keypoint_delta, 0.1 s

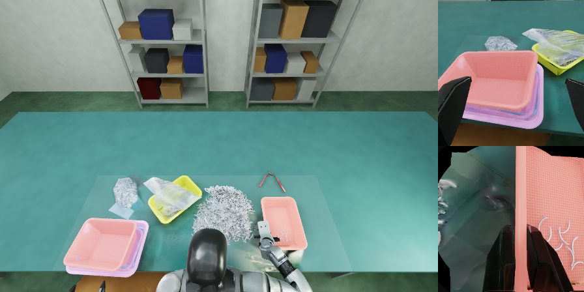R 241 1027 319, 22 69 69, 95 -31 0, 9. L -421 763 66, -12 27 96, 99 6 11, 82. Camera 1082, 0 75 66, 100 0 0

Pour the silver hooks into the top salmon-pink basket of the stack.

R501490502507498499490504499 L500500500
